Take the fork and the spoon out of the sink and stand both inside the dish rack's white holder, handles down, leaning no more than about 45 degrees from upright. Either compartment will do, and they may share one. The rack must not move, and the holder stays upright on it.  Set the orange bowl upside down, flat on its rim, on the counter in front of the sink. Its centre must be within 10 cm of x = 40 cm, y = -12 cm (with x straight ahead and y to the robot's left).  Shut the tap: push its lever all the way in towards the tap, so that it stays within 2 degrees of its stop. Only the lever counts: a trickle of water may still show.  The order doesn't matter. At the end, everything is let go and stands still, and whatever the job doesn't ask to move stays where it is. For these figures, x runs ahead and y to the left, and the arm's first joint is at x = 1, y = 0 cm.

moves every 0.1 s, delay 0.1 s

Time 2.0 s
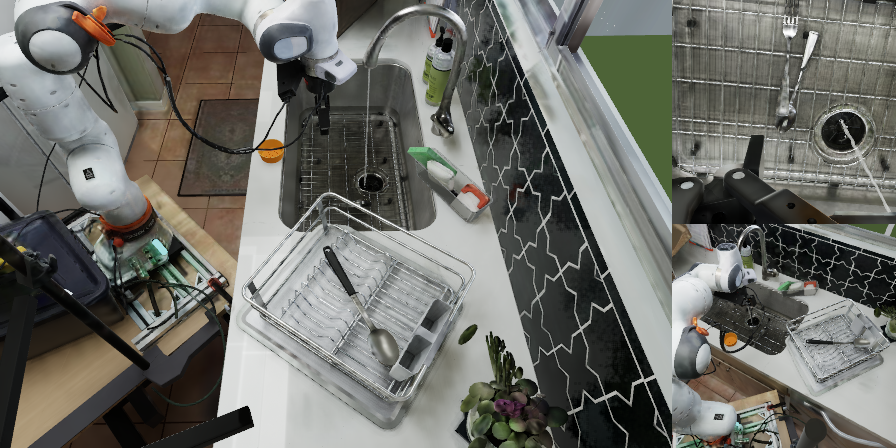C555 R491696465502600499490501599087e381599423

R500495502
R500495502
R500495502
R500495502
R500495502
R501495501
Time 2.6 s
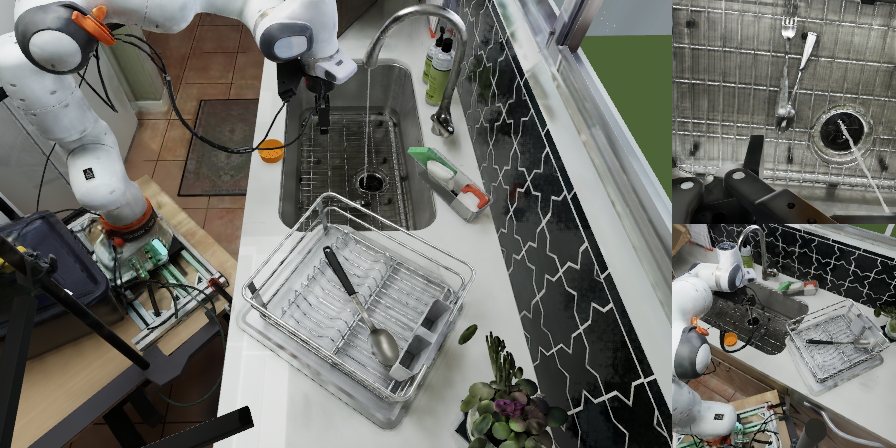C555 R490695466501600500490501599087e381599423

R502497500
R502499499
R502501499
R502501499
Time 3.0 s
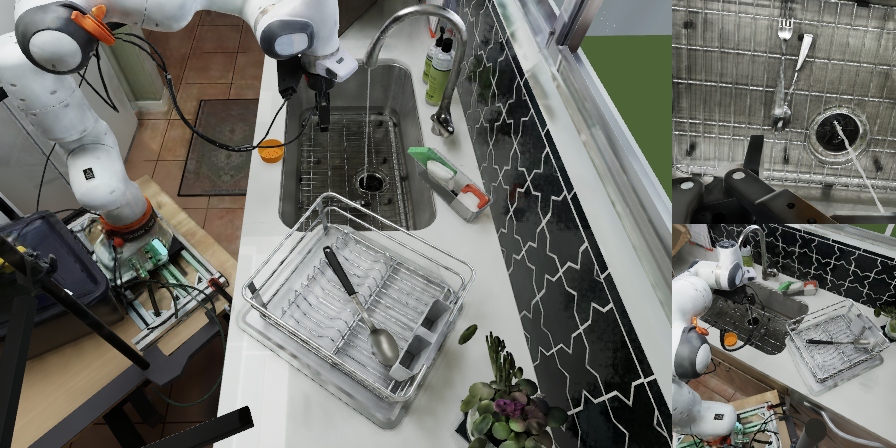C555 R490694466500600500489500599087e381599423

R501501499
hold
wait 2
R511495495500500500491
R521491491500500500491
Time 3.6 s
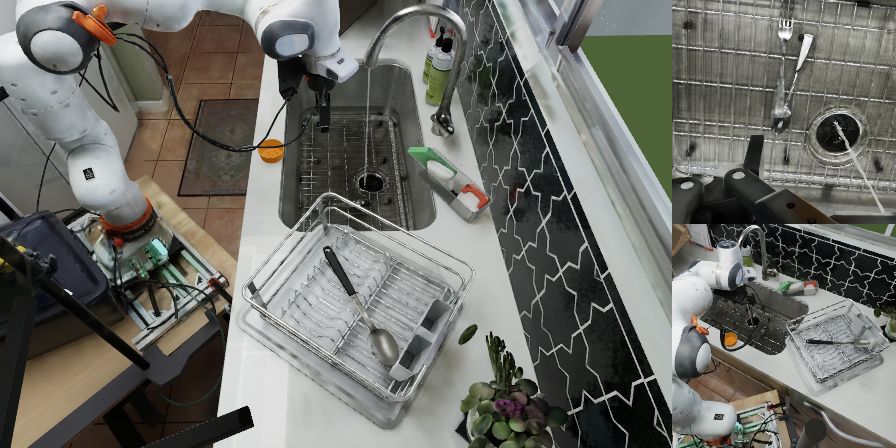C555 R491694466500600500489500599086e383599423

R540482484500500500476
R554477479500500500483
R566474477500500500468
R572474477500500499478
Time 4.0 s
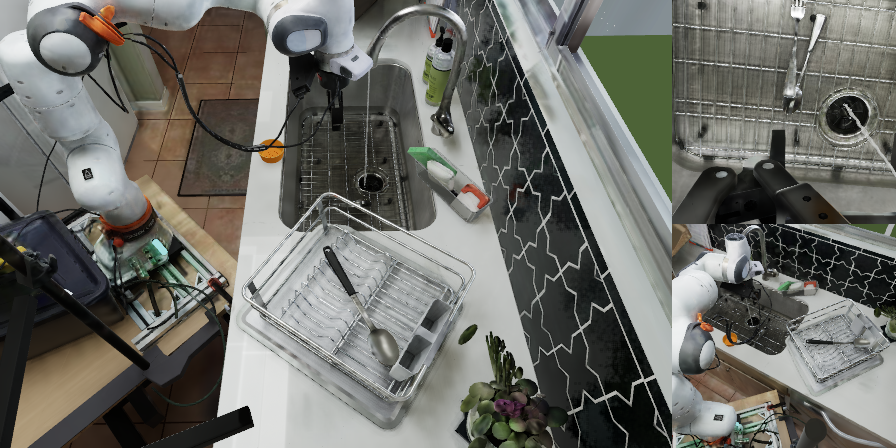C555 R503687459501600500489500599061e389601424

R576478480502498496464
R578482483504497493472
R578488486506495487474
R578492488508493483485
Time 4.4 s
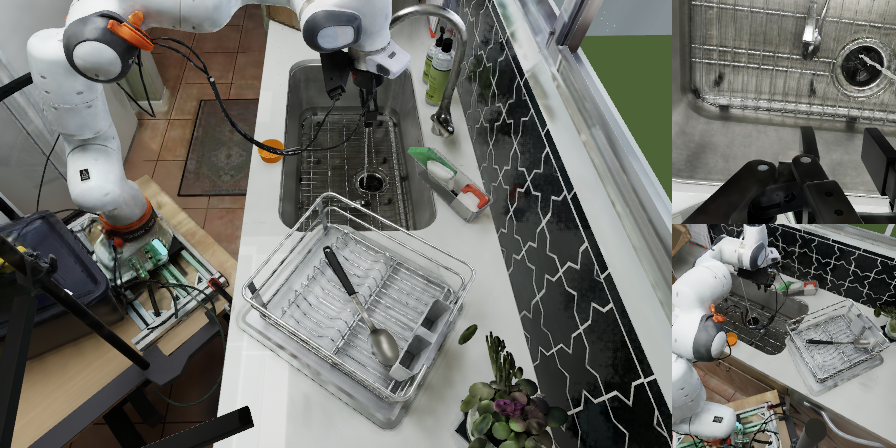C555 R524681452507600505486496599024e400606426

R579497492511492476487
R579500494514490472493
R576503496515490469487
R572505496515490468493
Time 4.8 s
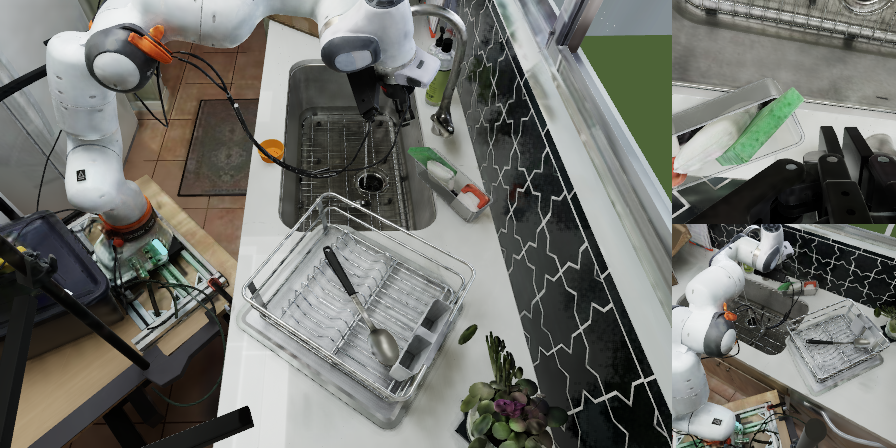C555 R547680450530593520475487596009e408610424

R557506497512492473491
R543506497509494478500
R525502500505497486500
R513498502502499491500
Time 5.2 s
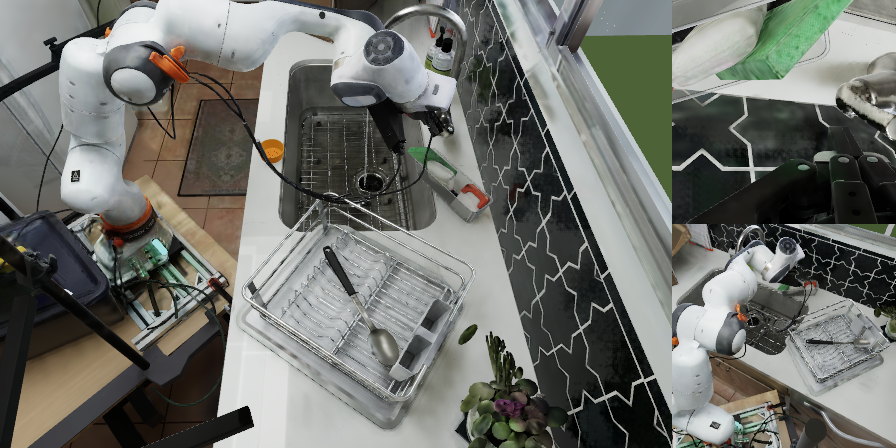C555 R562683448548581534464483592000e413614422

R506495503501500494500
R503494504500500496500
R502495502500500497500
R502496501500501497500
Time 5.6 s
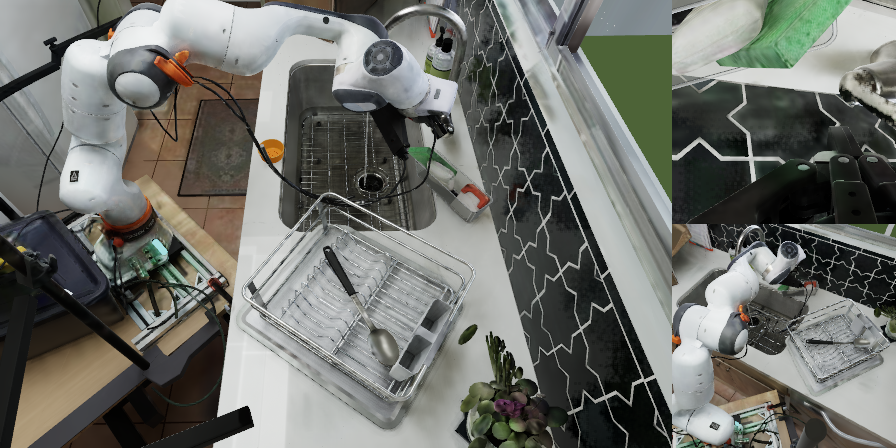C555 R563682449549580535462483591000e414614422

R502496501500501497500
R502496501500501497500
R502496501500501497500
R502496501500501497500
R501497501
hold
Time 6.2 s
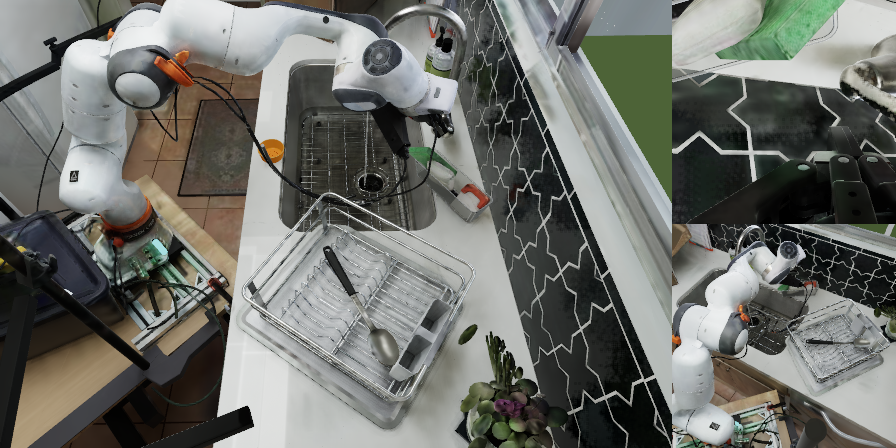C555 R564681449551579535463484591000e414614421

R498501499
R497502499
R496502499
R496501499
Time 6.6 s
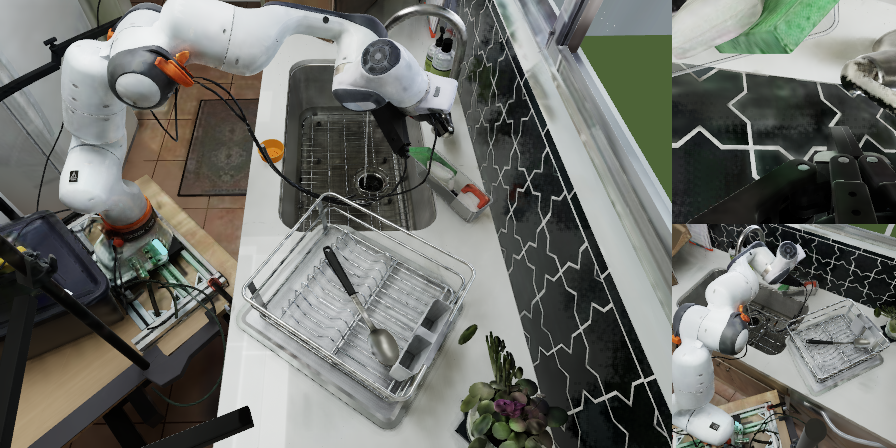C555 R565681449552578535463484591000e415614421

R496501499
R496501499
R500509507
R503517514
R506524522
R510530527
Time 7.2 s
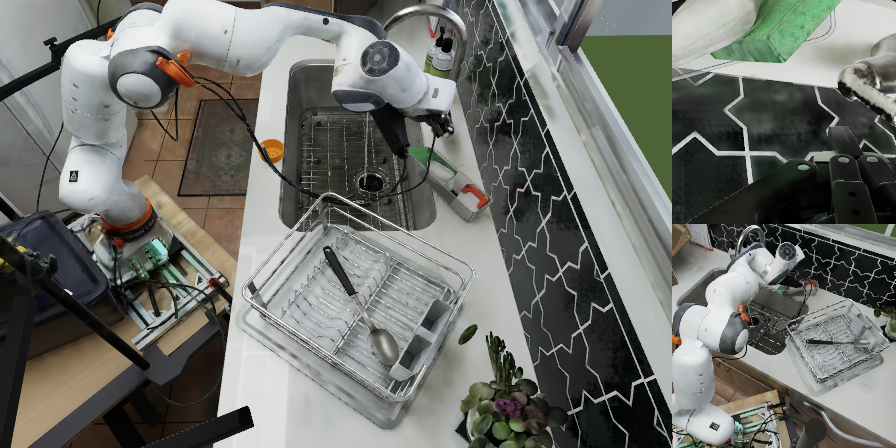C555 R564685453551578535462484591000e416615422

R509525526
R507517523
R504506520
R501499518
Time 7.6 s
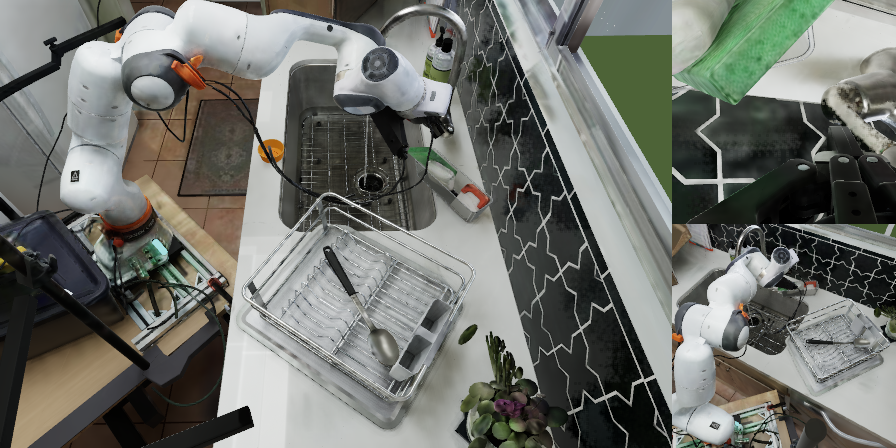C555 R565691459551578536461484591000e417617424

R500496518
R498496519
R498497514
R498498510
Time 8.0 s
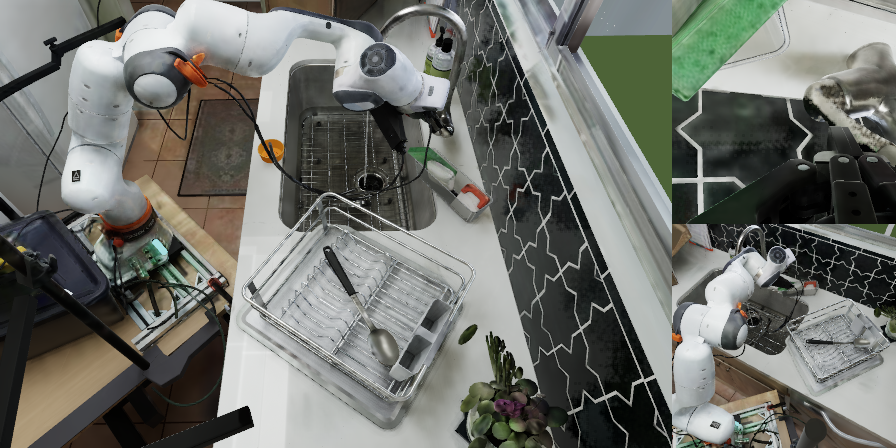C555 R565690462552578536462484591000e417617425

R497498510
R497498510
R497498510
R497498510
R497498510
R497498510
